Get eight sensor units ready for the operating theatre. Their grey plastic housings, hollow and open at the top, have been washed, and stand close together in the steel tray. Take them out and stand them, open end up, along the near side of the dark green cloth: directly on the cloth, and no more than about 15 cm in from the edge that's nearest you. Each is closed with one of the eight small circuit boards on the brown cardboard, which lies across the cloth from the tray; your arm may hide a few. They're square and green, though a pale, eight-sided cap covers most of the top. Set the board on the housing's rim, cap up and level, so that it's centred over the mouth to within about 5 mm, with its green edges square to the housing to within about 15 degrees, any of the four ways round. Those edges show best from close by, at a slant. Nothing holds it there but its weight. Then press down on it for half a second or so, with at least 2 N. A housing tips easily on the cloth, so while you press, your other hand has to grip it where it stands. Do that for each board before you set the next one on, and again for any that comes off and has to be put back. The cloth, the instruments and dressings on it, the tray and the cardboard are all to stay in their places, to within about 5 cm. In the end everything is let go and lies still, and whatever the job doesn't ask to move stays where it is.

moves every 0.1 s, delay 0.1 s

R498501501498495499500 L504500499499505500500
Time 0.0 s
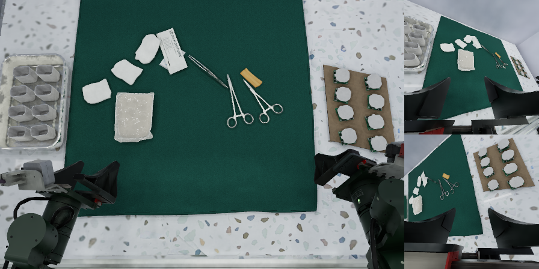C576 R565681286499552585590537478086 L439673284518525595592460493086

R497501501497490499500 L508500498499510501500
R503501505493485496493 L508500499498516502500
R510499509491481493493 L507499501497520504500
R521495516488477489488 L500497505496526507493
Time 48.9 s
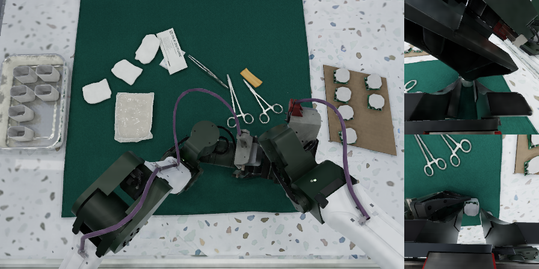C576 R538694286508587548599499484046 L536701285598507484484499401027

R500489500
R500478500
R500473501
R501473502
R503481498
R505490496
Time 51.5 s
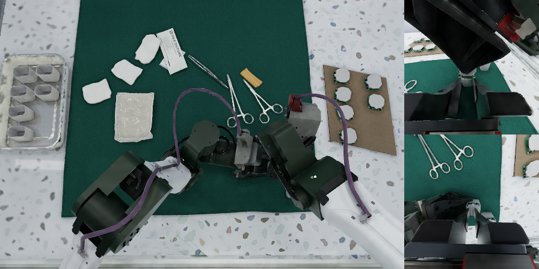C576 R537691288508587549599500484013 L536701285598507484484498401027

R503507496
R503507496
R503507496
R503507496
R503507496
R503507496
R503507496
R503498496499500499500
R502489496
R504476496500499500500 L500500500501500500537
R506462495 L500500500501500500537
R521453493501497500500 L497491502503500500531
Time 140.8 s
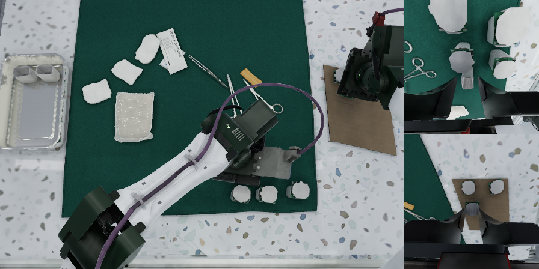C576 R581695332512588547597500476034 L508701287525597495482500402053

hold
L504494501500501495500
L508489501500501489500
L511484500499502480500
L513478498497503473500
L514467501497504462500
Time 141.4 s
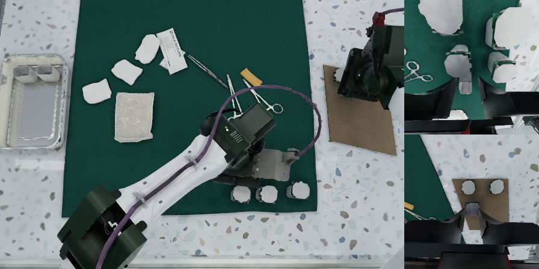C576 R581695332512588547597500476034 L509704284529595492482497402053

L518459507498504454500
R496491495501500500490 L516462508497505447500
R492482490503501499490 L516467507497506443500
R482472479503501499490 L513473507497506442500
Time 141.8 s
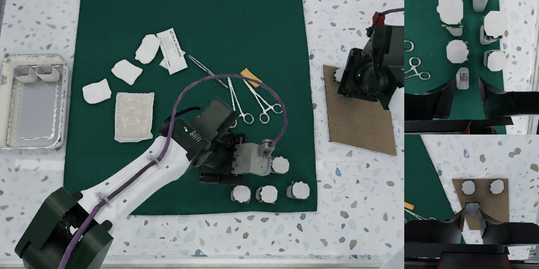C576 R581695332512588547597500476034 L507701284558580487485495401053

R472462468504501499490 L510474507499506443500
R457456456504500500490 L511471509502505447500
R449458445 L509470509503504453500
R444472436 L508474507503505461500
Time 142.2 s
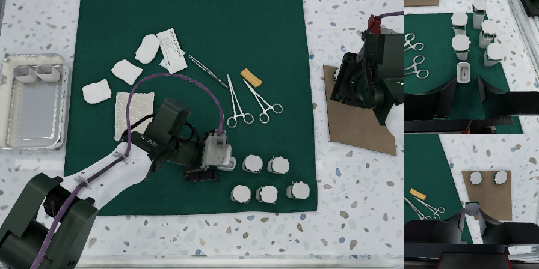C576 R572685325511585552597501477034 L505703285587547485486495401053

R442484431496502499490 L506481505503505467500
R443497429495502499490 L503485502502504473500
R444505429494503498490 L501487500502504477500
R445508429494504498490 L500485500502503481500
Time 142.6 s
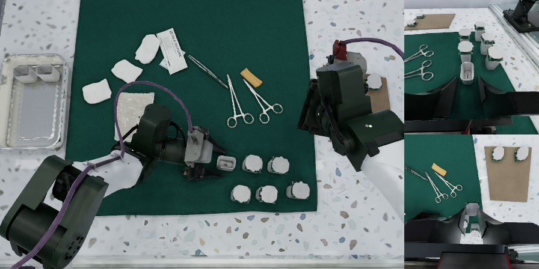C576 R550677307507584553598503482034 L506703287596522486486497401053

R445507430495504497490 L499487499502503485500
R442511439496504497490 L497489498501503489500
R441515446497504497490 L497491498501503492500
R448520465498504496490 L496492498501502494500
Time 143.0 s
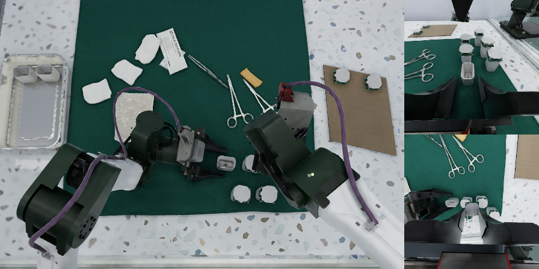C576 R527679287504586550599503487034 L506703287598510485486497401053

R452525483498504496490 L496492498502502496500
R466520497499504496490 L496494497502502497500
R478514502500504497490 L496495497502502498500
R492506502501503497490 L496495497502502498500
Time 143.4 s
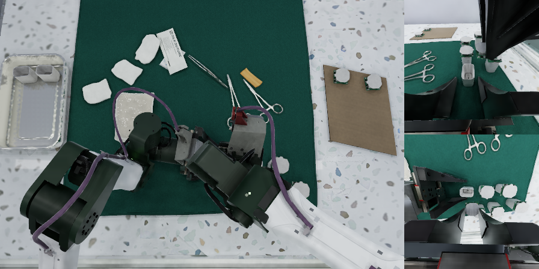C576 R510686280505588547599501487034 L506702287599508485485497401053

R498501501502502497490 L496495498501502498500
R502500500501501497490 L497495498501502498500
R503500500501501497490 L498496499
R503500500501501497490 L499497499
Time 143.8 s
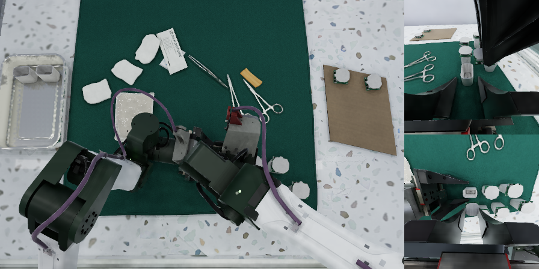C576 R508687280506588547599502485034 L505701287598507484484498401053

R503500500501501497490
R503500500501500497490
R504501499500500497490
R504501498
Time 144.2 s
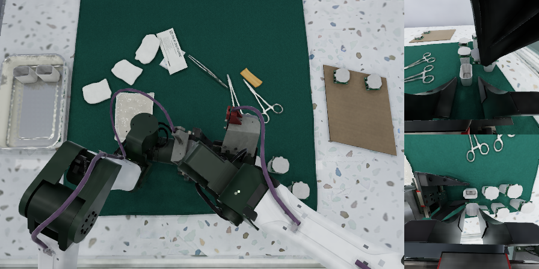C576 R508687281507587549599501484034 L505701286598506483483498401053

R503501498
R501501499
R500500499
hold
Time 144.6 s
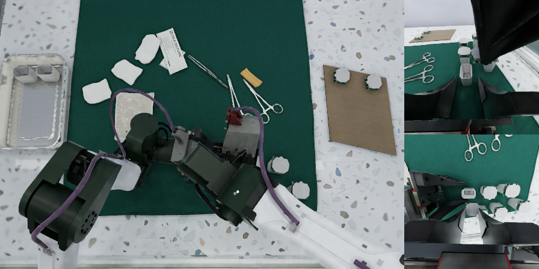C576 R509687280508587548599499484034 L505701286598506483483498401053

hold
hold
R497502507 L500500501500499500462
R495505515500499501490 L500500501501499500462
R495510522 L500500501501499500472
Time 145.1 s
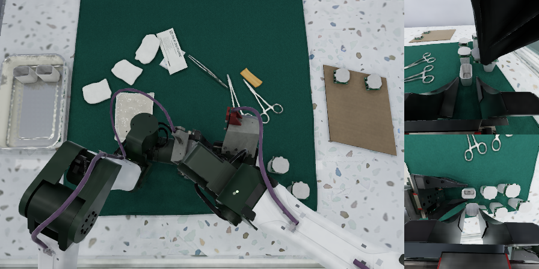C576 R508687281508587548599499484034 L505701286598506483483498401035

R496515527 L500500501501499500488
R499516522 L500500501501499500488
R499515515 L500500502501499500488
R497509508500497502490 L501500502
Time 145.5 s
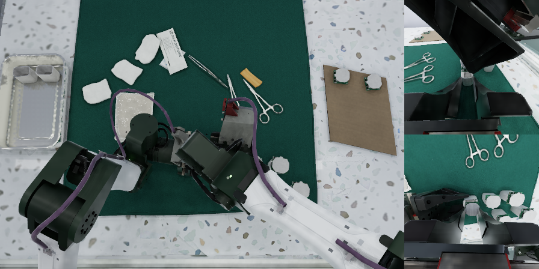C576 R508692286510587548599497484034 L505701286598506483483498401027

R498506504500497502490
R500507501
R501507500
R502507500
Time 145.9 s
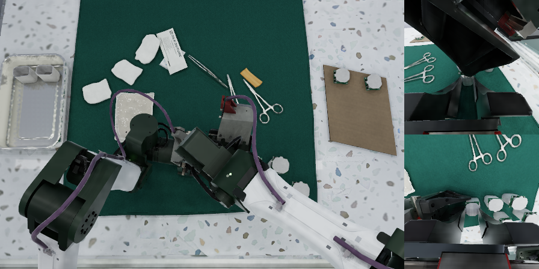C576 R507692288509586550599499485034 L505701286598506484484499401027

R503507499
R503507499
R503506498
R501503499
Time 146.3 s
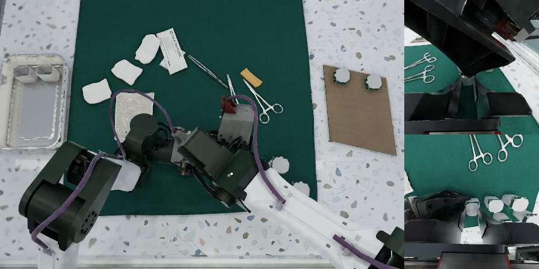C576 R507693288508587549599499486034 L505701286599506484484499401027

hold
hold
hold
hold
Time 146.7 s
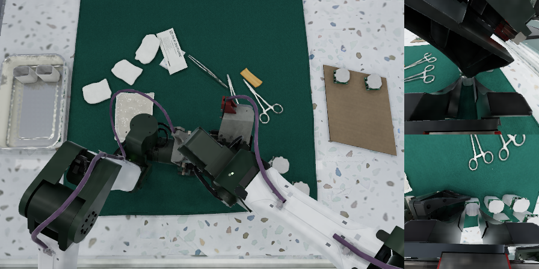C576 R507693288507587548599499486034 L505701286599506484484499401027

hold
R501500500500501500514
R501500500500501500513
R501500500500501500511
hold
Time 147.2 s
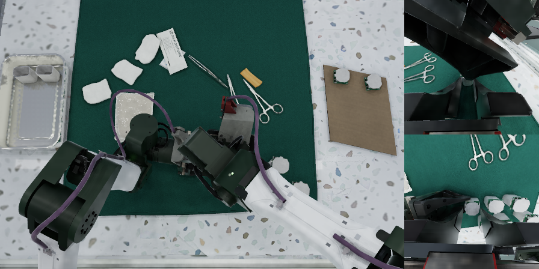C576 R507693288507587548599499486045 L505701286599506484484499401027

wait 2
R500489500
R500478500
R500473501
R498468505
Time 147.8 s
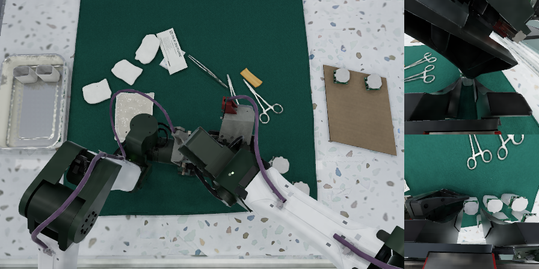C576 R508693287508588547599498486046 L505701286599506484484499401027

R498473505
R500479503
R499483502
R497484503
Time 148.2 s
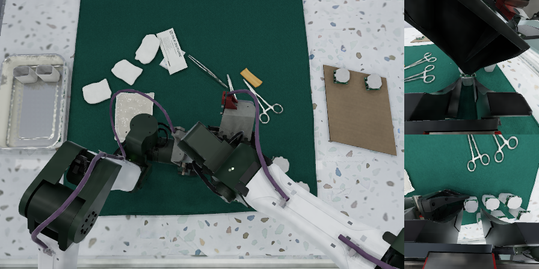C576 R508689288509588547599497486046 L505701286599506484484499401027

R496487504503500503467
R495491505503500503467
R495495505503500503476
R495499505503500503500
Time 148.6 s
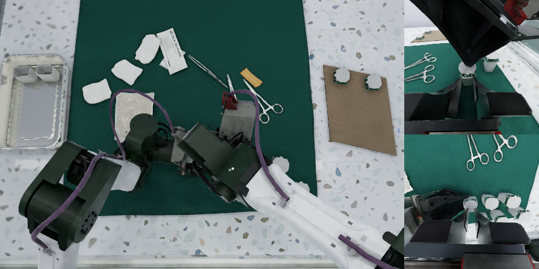C576 R508689288510588546599497486014 L505701286599506484484499401027

R496503504503500503500
R497506502
R498506502
R497505503
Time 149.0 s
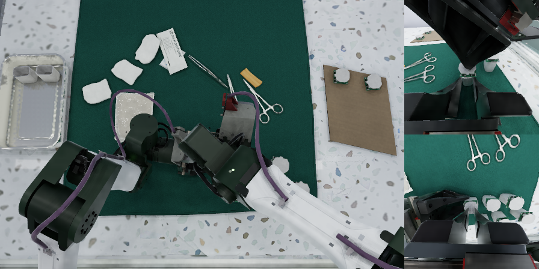C576 R508691288509588547599498486013 L505701286599506484484499401027

R497505503
R497507502501500501500
R497507502
R497507502
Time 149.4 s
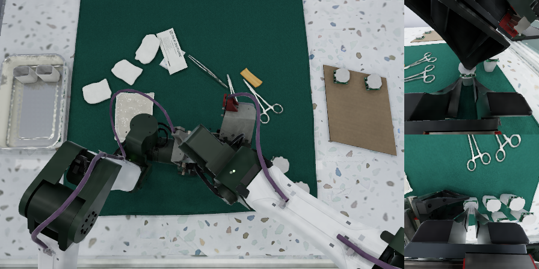C576 R508692288508588548599498486013 L505701287599506484484499401027

R497507502
R497506502
R497506502
R497506502
R497507502
R497506502
R497507502
R497507502
R497507502
R497507502
R497507502
R497507502
R497507502
R497497502
R497488502501500502500
R500471501502499502500 L500499500500500500537
R503454500503499503500 L500499500500500500537
R523444497504497503500 L498494501502501500531
R542437494505496504500 L496489501504501501500
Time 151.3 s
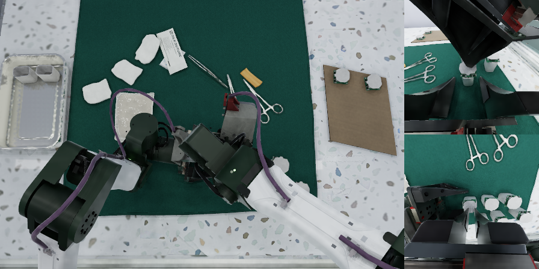C576 R509689288509588547599498486013 L505701287599506484484499401062

R563453506504494502505 L492483502506501503500
R576477516501492499505 L489477504507501504500
R577503533498489496512 L483475505507501507500
R571515544497486496509 L478480504505500511500
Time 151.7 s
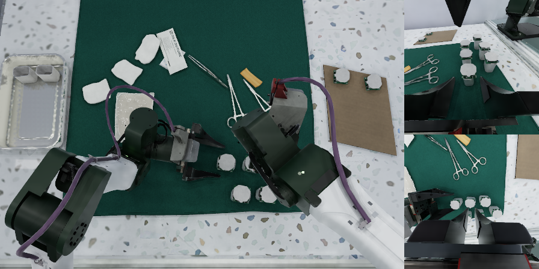C576 R530676291507586551599501484018 L504696288598510484484503401063

R564513551499484499513 L475487501501500515500
R560510556502482500508 L474492498499500518500
R559511556502482501513 L473494497497500521500
R559509558503482501508 L472493495496500523500
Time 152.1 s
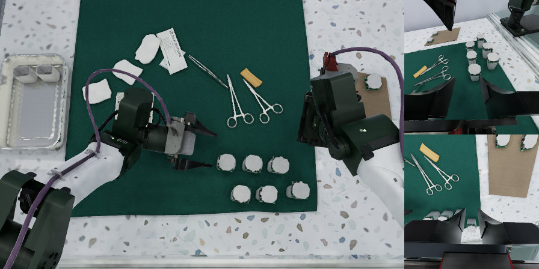C576 R556682304508589546599497488033 L499689292597521486484508402063

R556503563505481503513 L467489496497500527500
R555497569507481505508 L462485498498501530500
R556499569508482504512 L445485507501499531500
R558505566507485502507 L430489513502498531500
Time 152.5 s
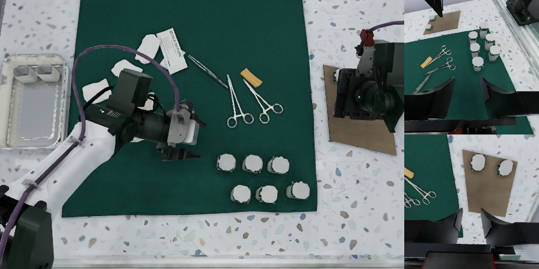C576 R578688320503590544600499496048 L493683297589543488484507402063

R551512554506488501506 L416498518502496529496
R544516545505490500500 L411504521502496526500
R529513532504492500500 L413509523502497523494
R520507527505493500500 L415515524500497521500
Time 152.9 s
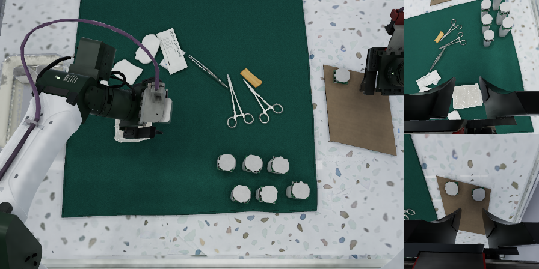C576 R597696334500590544600500500054 L470677309576565501489513401060

R508497521506494500500 L417518525500497520495
R502490517506495500500 L419516526500497519500
R499487516507496500500 L420513528501496519495
R498486516507496501500 L421511530501496519500
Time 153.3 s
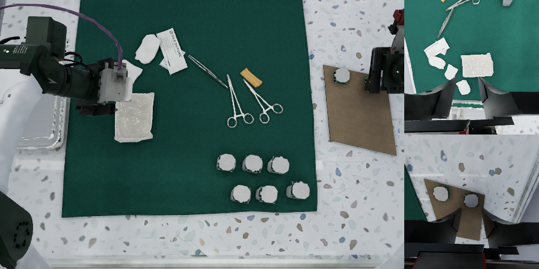C576 R601700336499590543600500503054 L444679322562578511494518402054

R498487515506497501500 L421512530501495518495
R498487515506497501500 L422514529501495518500
R499489513505497500500 L424522527499495515500
R499494508503498500500 L426528526498496513500
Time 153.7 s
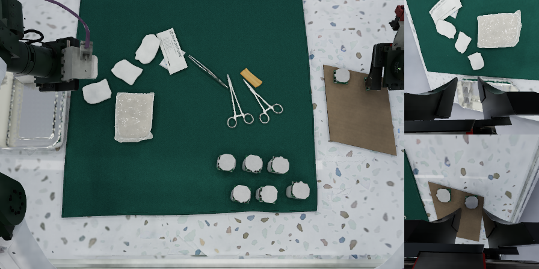C576 R601698339498588547600500504054 L420679336546586522499526403049

R499499503 L439534520496498509500
L451538511494499505500
L470533500493500502500
L483524495493501500500
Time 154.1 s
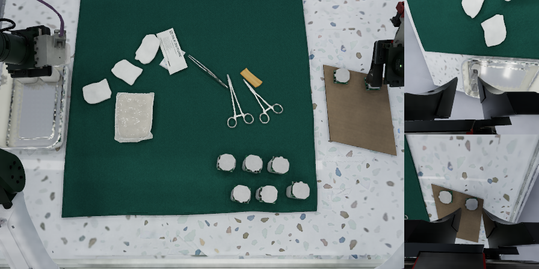C576 R600697340497588548600500506054 L400687346536589527501528404049

L494515492494502499500
L498509492495502499500
L500510490495501498500
L500511490495501498500
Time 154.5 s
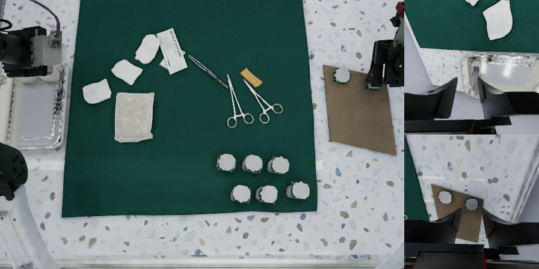C576 R600697340497588548600500506054 L397689347535590526500527404049

L500511491495501498500
L500511491495501498500
L500511491495500498500
L500508494497500499500
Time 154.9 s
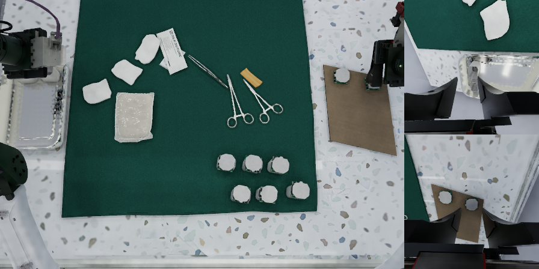C576 R600697340497588548600500506054 L397690346535591523500525403049

L501504497
L502503498
hold
L501497501
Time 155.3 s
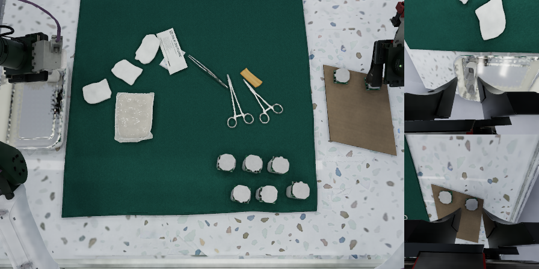C576 R600697340497588548600500506054 L397693344536591520500522402049

L501495502
L501494503
L500491504
L500491503
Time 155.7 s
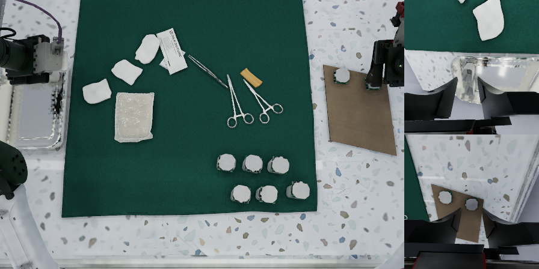C576 R600697340497588548600500506054 L397694344537591519500521402049

L501491503
L500492502
L501492502
L501492501
L501494501
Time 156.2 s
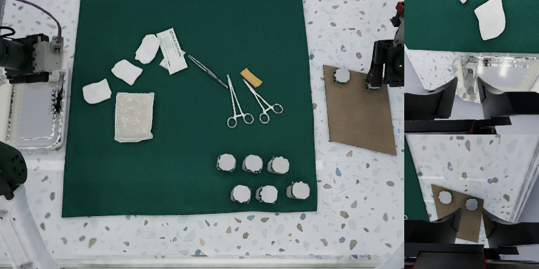C576 R600697340497588548600500506054 L397693344536591521500522402049

L501497500
hold
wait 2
R500507501501500500500 L501507503501499500500
R499514503 L502513506503498500500
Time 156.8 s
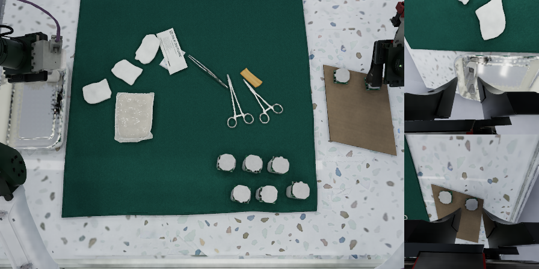C576 R600697340497588548600500506054 L397692344536591521500523403049

R499522501 L502522503501498500500
R498529496 L502528500499498499500
R498527492 L500521502
R498519493 L500515501
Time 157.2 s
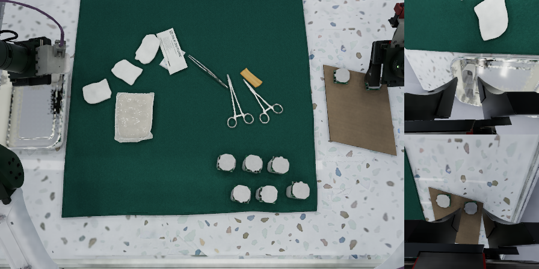C576 R601701342497587550600500506054 L397697344536591522501523403049

R499510496 L500509500
R499506497 L501508499
R499507495 L501509497
R499507494 L501507497
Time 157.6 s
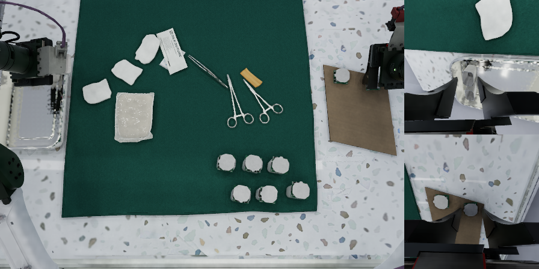C576 R601703342498586550600499506054 L397698345536591523501524403049

R499505495 L501506497
R499502498 L501504498
R499500500499500500470 L501502499499500500466
R500500500499501500471 L500501500500500500466
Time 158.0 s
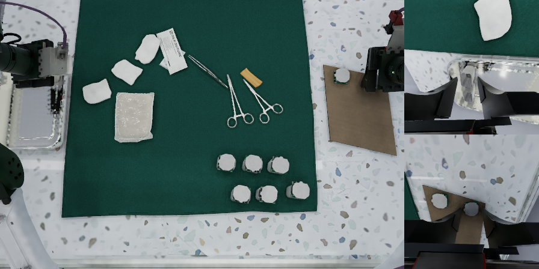C576 R601704340497587549600500506050 L397699344536591522502523403045

R500500499499501501479 L500501500500501500475
R500500499499500501491 L500501500500501500486
R500499500499500501491 L500501500500501500486
R499500500499500500491 L500501500500501500486
